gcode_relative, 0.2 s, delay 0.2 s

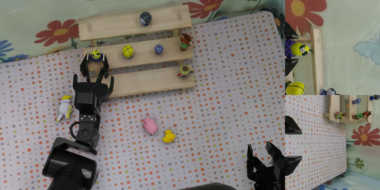R 230 -274 158, 82 -1 -58, -1 -100 1, 40. L 542 96 139, 97 -23 -4, -23 -97 0, 35. Camera 155 35 1196, 24 -4 -97, -17 -99 0

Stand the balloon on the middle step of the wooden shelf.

T1 G91 G1 X0.0 Y0.0 Z0.0 A0.0 B0.0 C0.0 S40.3
T2 G91 G1 X0.2 Y-0.3 Z-1.5 A0.0 B0.0 C0.0 S52.3
